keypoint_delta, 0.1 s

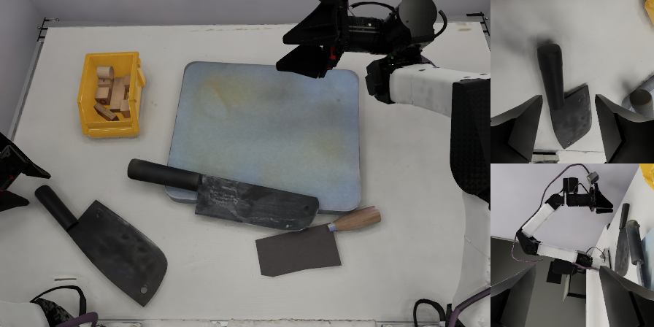R 58 482 434, -100 -9 1, -9 98 16, 71. L -417 649 272, 14 93 34, 66 -35 67, 63. Camera 736, -2 90 43, 100 3 0

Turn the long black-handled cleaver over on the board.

R500500500500496499500504500 L552470502481510500489502476
